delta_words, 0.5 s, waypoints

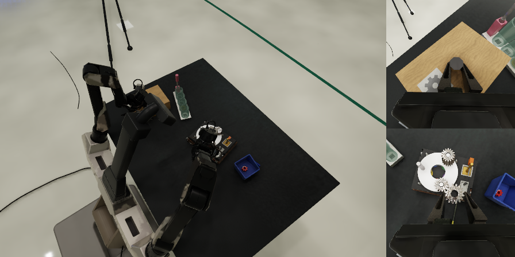R 82 920 505, 33 74 59, 87 0 -49, 42. L -288 955 842, 19 56 80, 97 1 -23, 26. Camera 1038, -1 84 55, 100 1 0

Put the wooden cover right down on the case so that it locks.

R left 42 up 4 away 122 tipaway 1 close 42 L right 0 close 26
